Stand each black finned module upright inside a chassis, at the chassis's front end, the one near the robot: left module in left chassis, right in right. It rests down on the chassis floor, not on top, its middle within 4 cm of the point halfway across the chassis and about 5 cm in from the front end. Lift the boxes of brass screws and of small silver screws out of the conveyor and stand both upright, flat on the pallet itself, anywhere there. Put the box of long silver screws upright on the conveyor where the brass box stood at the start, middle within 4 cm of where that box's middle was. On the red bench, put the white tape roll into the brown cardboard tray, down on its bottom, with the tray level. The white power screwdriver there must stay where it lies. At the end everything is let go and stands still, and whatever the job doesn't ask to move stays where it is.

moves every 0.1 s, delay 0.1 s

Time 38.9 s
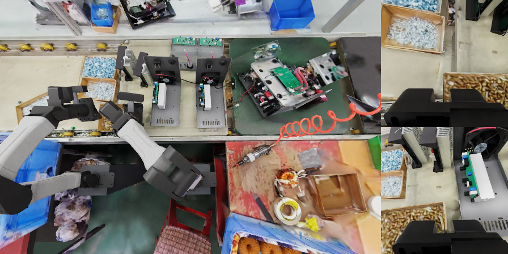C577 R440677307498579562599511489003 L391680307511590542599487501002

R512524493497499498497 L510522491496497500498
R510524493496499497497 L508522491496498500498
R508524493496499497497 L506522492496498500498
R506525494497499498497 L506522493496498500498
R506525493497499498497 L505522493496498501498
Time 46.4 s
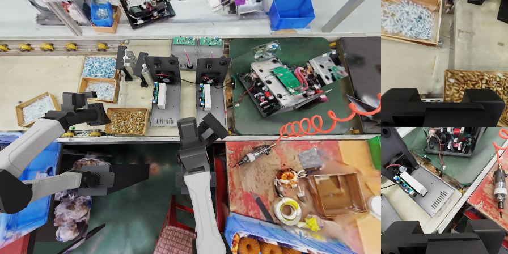C577 R517659279546575548565508425028 L395688303511592538599487503024

R527509477497502499500 L500483508504502500500
R533508474498503499500 L500479510505502500500
R521507482 L500480513506502500500
R519508482497498499500 L500476514507502500500
R522509481498498499500 L500474513506502500500
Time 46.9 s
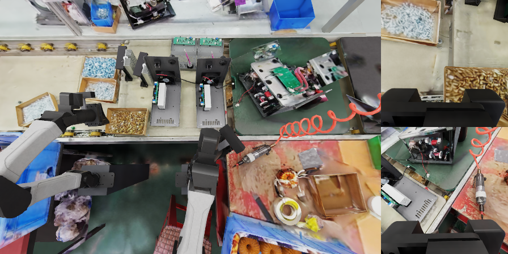C577 R530658270553572544558507419028 L395685302511592538599488501024

R529509477498500499500 L499470514506503500500
R517509484497497500500 L500474515507502500500
R516508486498494499505 L504476518507502500505
R520508485500496499505 L507476519506502500505
R527507479501499498500 L510474523506503500500
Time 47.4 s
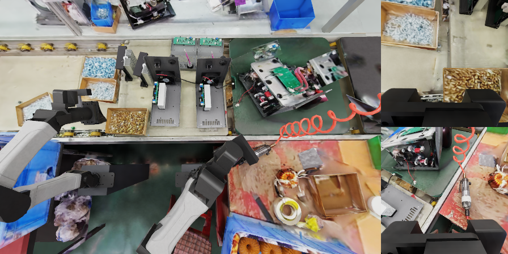C577 R542657261561570539550505413031 L395678303511590541599489499027

R516508488500495499500 L509479520505502500500
R515508490501493499500 L511483520504502500507
R521507488502495499500 L512486520503502501507
R528507482502498498500 L516484523503503501500
R517509490502496500500 L512486520503502500500
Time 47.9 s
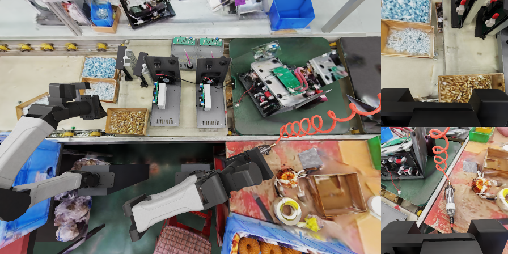C577 R554656252568565534543502410033 L398671309512588545599490494036

R517509490502496499500 L513486521503501500507
R522507487503498498500 L515487522503501500507
R529507480503501497500 L520485526504501500500
R518509488503499499500 L515488521504500500500
R518509488503499499500 L515489522504500500506
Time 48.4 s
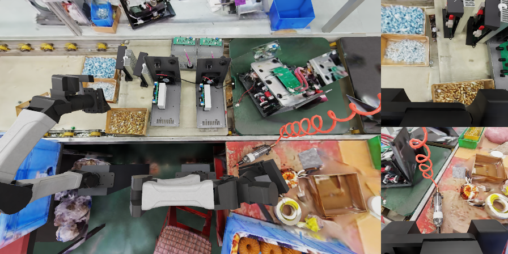C577 R566656243572562531539501408033 L403666315513587548599491490043

R523509485503501498500 L517490524505500500506
R530509479503504498500 L521488528506500500500
R518510486503502500500 L517490523505500499500
R518510486503503500504 L517490526506500499506
R524508483503504497500 L518490528507500499506
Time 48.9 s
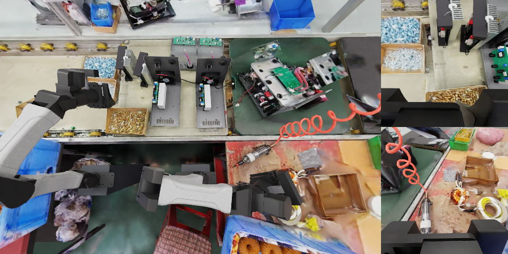C577 R576658236575560528534501406033 L408664320513585552599493488049

R530511477503507498500 L523489531509500499500
R518511484503505500500 L518491524507500499500
R518512485503506501500 L518492524507500499507
R525510482503507499500 L519492527507500499507
R531513476503510499500 L524490531509500499500
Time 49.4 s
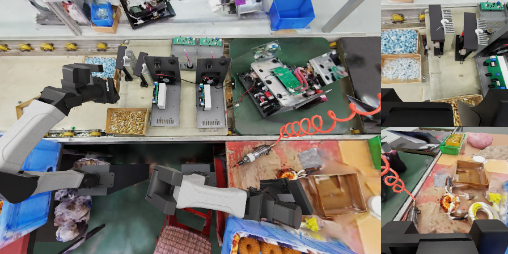C577 R587661229579557523528500404037 L414661326513580558599494486059

R520510481503509500500 L519492524507500499500
R521507480502510500500 L519493524507500499506
R528506476502511498500 L520493527508500499506
R534510471502513498500 L525492531509500499500
R522509477502511500500 L520494523507500499500
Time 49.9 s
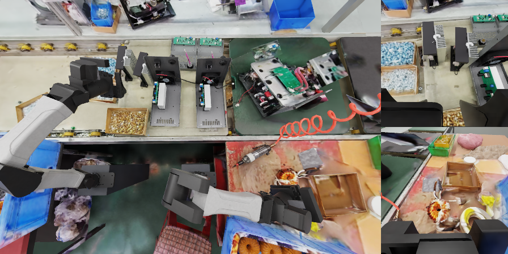C577 R599666222582555516520500402037 L420659334514575565598496483067

R521509479502511501500 L519493523507500499500
R524505478501511499500 L518493524507500499500
R526505477501512498500 L520493525507500499500
R520507479502511499500 L518495522506501500500
R513506483502509500500 L515496518505500500500
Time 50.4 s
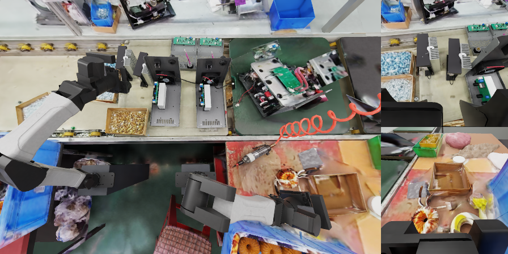C577 R609670215583555507509499400037 L426658340515570570598497482067

R510503486502507500500 L514495519505500500506
R509500488502506499500 L514494519505501500506
R509499488502506498500 L515494520505501500500
R507499489502505499500 L515495518505501500500
R506500489502505499500 L514496517505501500500
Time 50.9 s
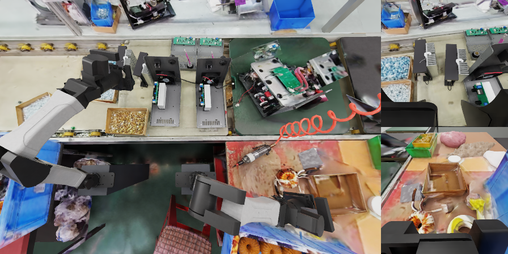C577 R612672213583555504505500400037 L429657343514567573598499482073

R506500490502505499500 L514496516505501501500
R506501490502505499500 L513496517504501501500
R506501491502504499500 L513496516504501501500
R505499491501504499500 L510497514503501500500
R503499492501503499500 L509498511503501500500
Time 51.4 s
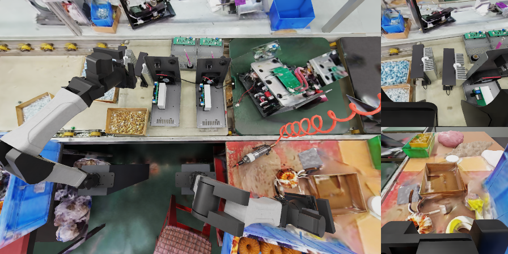C577 R613673211583555502503500400037 L431656346514565575598501481073

R503498493502503499500 L509498511
R503498493502503499500 L508498510
R503498493502503499500 L508498510
R502499495 L507499507
R501500497 L504499505
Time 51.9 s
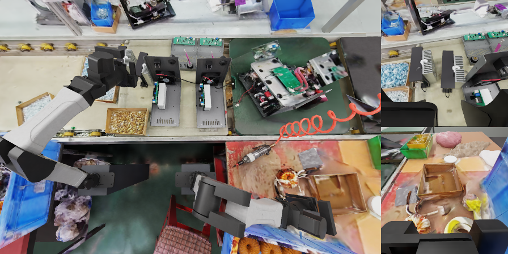C577 R614673210584555501501500400037 L433656348514564576598501481073

L502499502
hold
hold
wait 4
L501507501
L502514502
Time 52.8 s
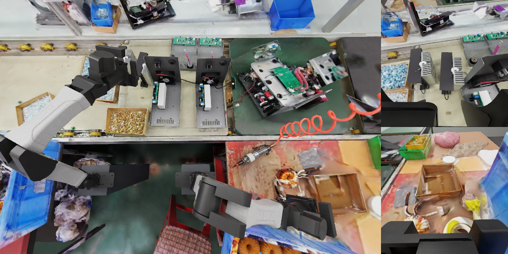C577 R614673209584554500499501400037 L434655349515562577598501480073

L504528501
L503540498497501501500
L500543493494501502500
L499542495493500503500
L501534499495500502500
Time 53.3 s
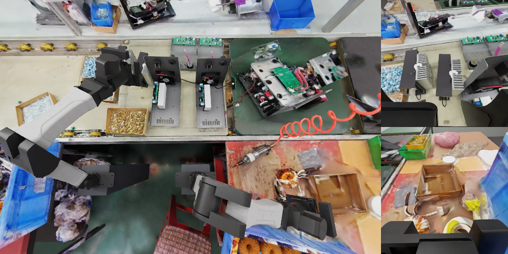C577 R614673209584554500499501400037 L436661352516560579598500480073

L501528500496501501500
L500524500496501502500
L499520501496501501500
L500516503497500501500
L500510505
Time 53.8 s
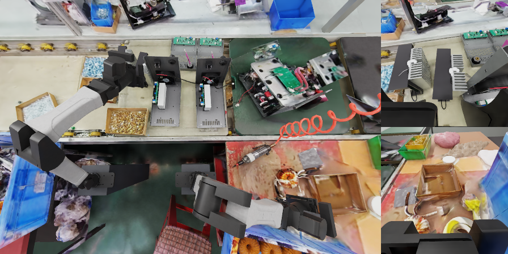C577 R614673209584554500499501400037 L437669354515562577598501480073

L501504506
L500501507
L500501508
L500503507
L500503504
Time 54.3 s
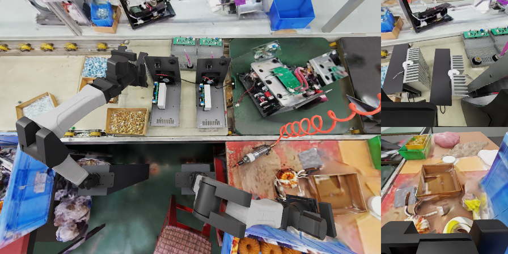C577 R614673209584554500499501400037 L438671357515562577598501480073

L498503502
L498502500
L498502500
L498502500
L498502500
L498502500
L498502500
L498502500
L498502500
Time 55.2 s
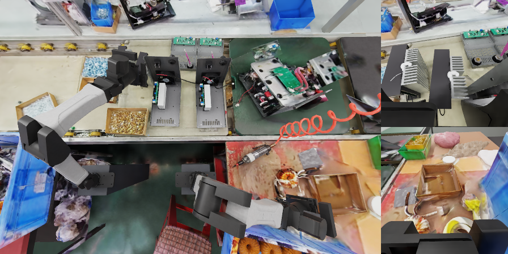C577 R614673209584554500499501400037 L439671358516562577598501479073

L498501500
L498501500
L498501500
L498501500499500500460
L499501500500500500460
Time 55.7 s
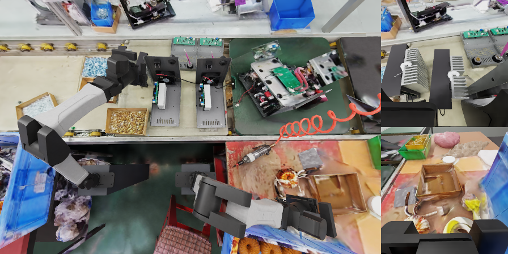C577 R614673209584554500499501400037 L438671358516563576598501479066

L499500500500500500460
L501499499500500500462
L503499499500501500464
L502499499500501500464
L502499499500501500464
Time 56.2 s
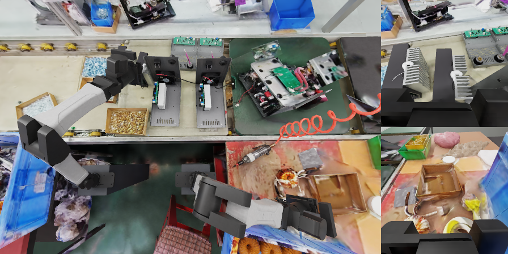C577 R614673209584554500499501400037 L437671358515563576598501480037

L502499499
L502499499
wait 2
L500497500
L499495500
L497489501501500500490
L495483501
L494476502503500499490
L492469504505500499490
L492466505505500499490
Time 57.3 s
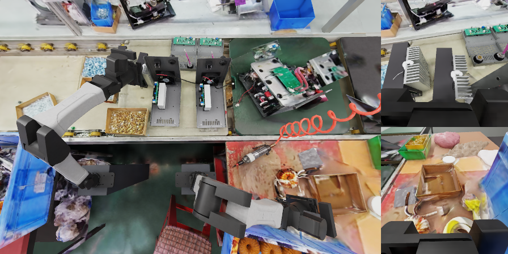C577 R614673209584554500499501400037 L437671357515565574598501479037

L493463505506500498490
L494464506507499498490
L495465507508499497490
L496465507508498497490
L496465507508498497490
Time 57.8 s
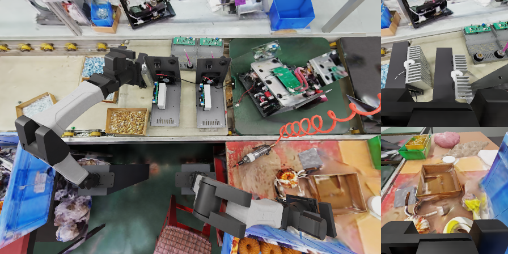C577 R614673209584554500499501400037 L436671356516567572597501477037

L496465507509498497490
L496465507509498497490
L496466507508498497490
L497468506508498497490
L499472506507498497490
L502477505506499498490
L504484504505500498490
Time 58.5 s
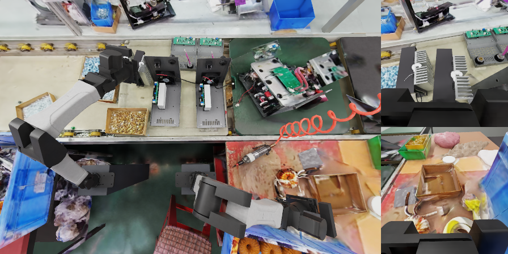C577 R614673209584554500499501400037 L434666357515565575598502479036

L504491504503500498490
L504496502
L503500500
L503500500
hold
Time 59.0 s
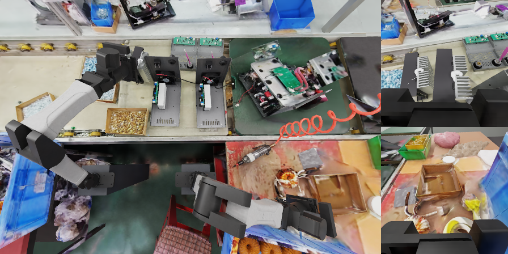C577 R614673209584554500499501400037 L434662358515562577598502479036

hold
L499498496
L498495491
L493488479500502500490
L489482467499503500490
L484481454497506501490
L483485449496508502490
L484495450494511503490
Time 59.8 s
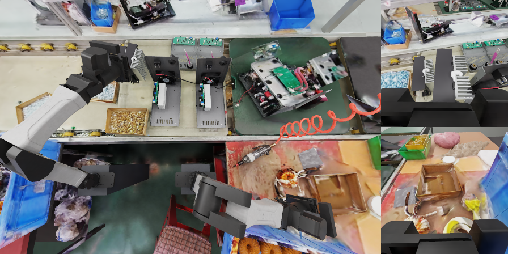C577 R614673209584554500499501400037 L431650350518557580598500478036

L485502452492513504490
L486508456491514505490
L485510458490515505490
L484508459491516505490
L485506458491517505490
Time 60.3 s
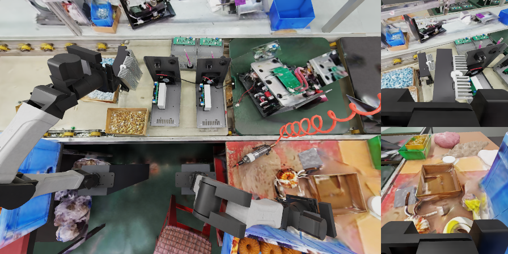C577 R614673209584554500499501400037 L424639333527560576594501466036

L491511468492514504490
L495510467492516503490
L496510465491517503490
L495510462490518504490
L503503462493520502490
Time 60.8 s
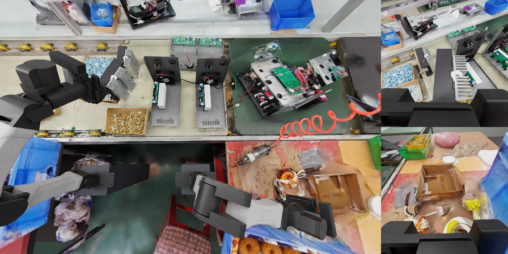C577 R614673209584554500499501400037 L418633319535564568588503453036

L510496463495522501490
L512499472495518500490
L521498475496519499490
L530499474496520499490
L541504472495522499490
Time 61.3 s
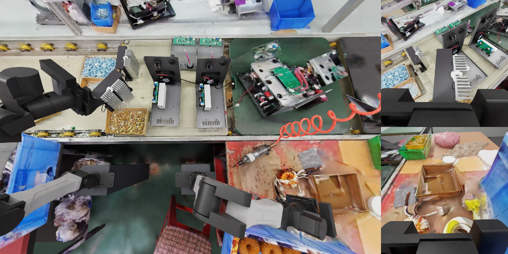C577 R614673209584554500499501400037 L419628308544566561579504439036

L548507473495522498490
L542509481495518498490
L542512486495515498490
L545514491496513498490
L551517493495513499490
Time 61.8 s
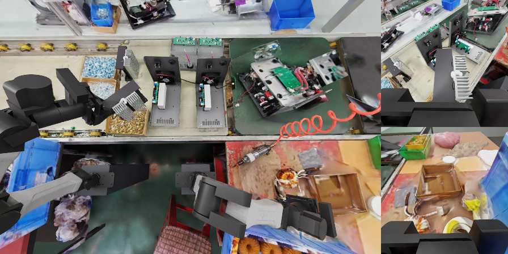C577 R614673209584554500499501400037 L433625299558563551564504423036

L539522495493509501490
L538526497492508502490
L541526497493508502490
L549525497494510501490
L541524496494509501490
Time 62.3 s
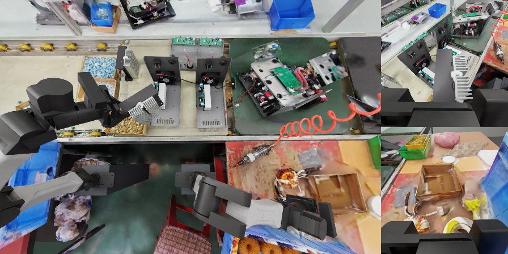C577 R614673209584554500499501400037 L448625297566560545554504416036

L540525495494509502490
L543524496494509502490
L551524496495511501490
L540525496494509502490
L539528496494509503490
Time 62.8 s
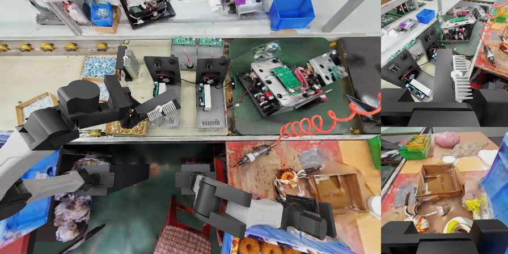C577 R614673209584554500499501400037 L464626295572558539545504411036

L542529498495510503490
L551530499495512502490
L552534500495514503490
L551538500495515504490
L549539501496515504490
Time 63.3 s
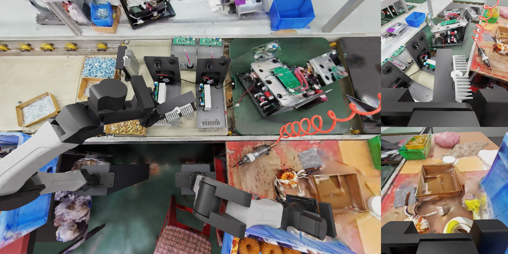C577 R614673209584554500499501400037 L479629297576557532537503407036

L548540503496515504490
L547541504496516505490
L546542505496516504490
L543545507496516505490
L540549507495516506490
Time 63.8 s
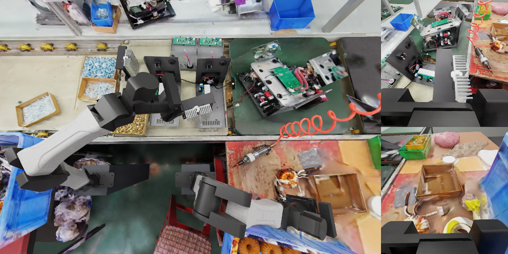C577 R614673209584554500499501400037 L497637303579558523524505403036

L537550506495516506490
L529546502494514506490
L523544500494513505490
L519541499494512505490
L517539498494511504490
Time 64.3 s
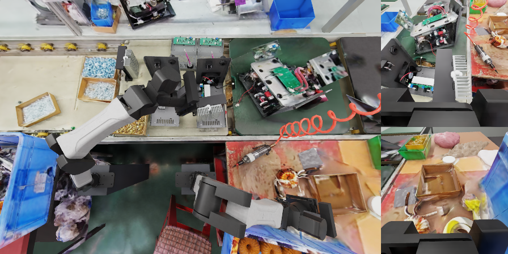C577 R614673209584554500499501400037 L507644307578560516515506401036

L515539497494510504490
L513540496494509504490
L511540495493509505490
L509540494493508505490
L509539495493508505490
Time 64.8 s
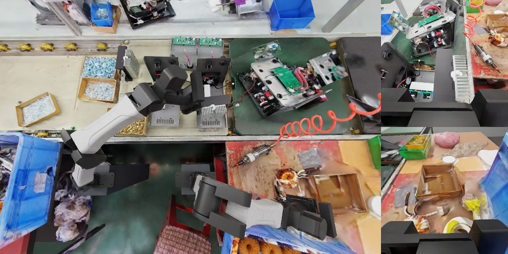C577 R614673209584554500499501400037 L511647309579560512510507401036

L509538495493508505490
L509537495493508504490
L507536493493507504490
L504535492493507504490
L503533492493506504490
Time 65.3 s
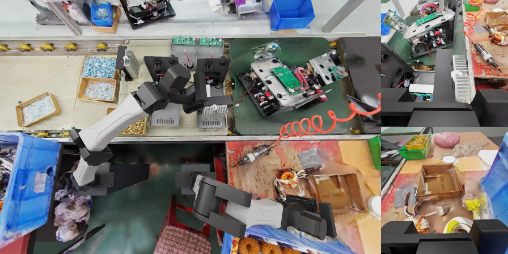C577 R614673209584554500499501400037 L513649310579561511508507401036

L503533492493506504490
L503533492492506504490
L503533492492506504490
L503531493493505504490
L500523495495504503490
L499510497497502502490
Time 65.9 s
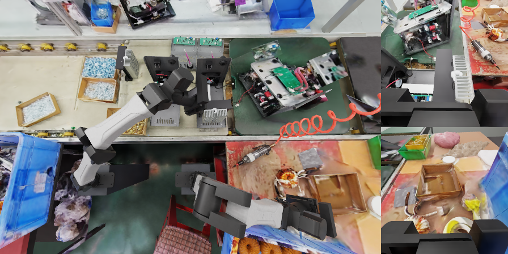C577 R614673209584554500499501400037 L514656309577563505504502400036

L499500498
L499498499
L501496501
L501497501
L501497501
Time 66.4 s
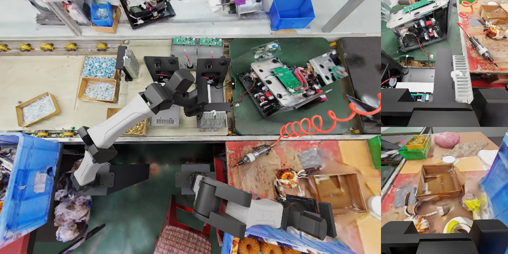C577 R614673209584554500499501400037 L514657308577564502502500400036

hold
hold
hold
hold
L500502500
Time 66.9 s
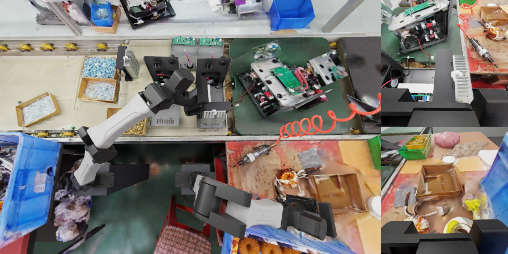C577 R614673209584554500499501400037 L514657308577564502503501400036

L499506500
L499509500
L499514499499500500490
L496518497
L493518495
L494510495
L495497496
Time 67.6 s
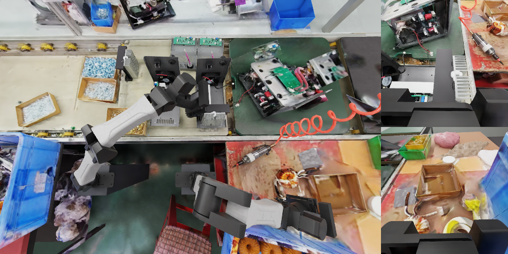C577 R614673209584554500499501400037 L515666309576564502502500400036

L493495495
L491498494
L492500494
L491501494
L492503494
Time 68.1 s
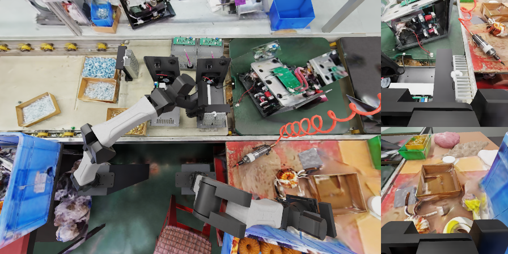C577 R614673209584554500499501400037 L516667310578562501502500400036

L492506494
L492508494
L492508494
L492508494
L492508494499500503490
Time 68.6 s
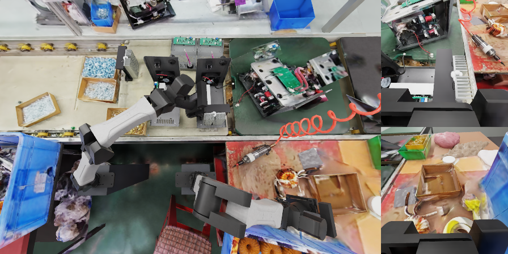C577 R614673209584554500499501400037 L516667310579561502502500400036

L492508494499500503490
L492508494499500503490
L492508494499500503490
L493508494499500503490
L494508495499500503490
L495508497500500503490
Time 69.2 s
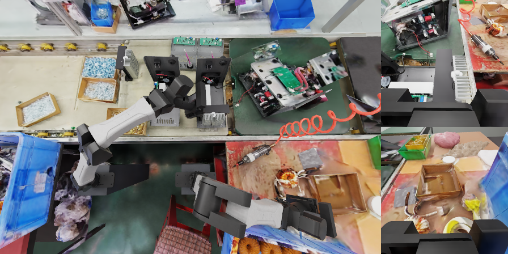C577 R614673209584554500499501400037 L515667309579561502502500400036

L497507499
L497507500
L498507501
L498507501
L498507501
L498506501
L498506501
L498506501
L498506501
L498506501
L498506501
L498506500
L498505500
L498505500
L499505501
L499505501
L499505501
L499505501
L499505501
L499505501
L499504501
L500504501
L500504501
L500503501
L500503501
L500503501
L500504501
L500503501
L500503501
L500503501
L500503501
L500503501500500500531
L500503501500499501531
L499504500499499501529
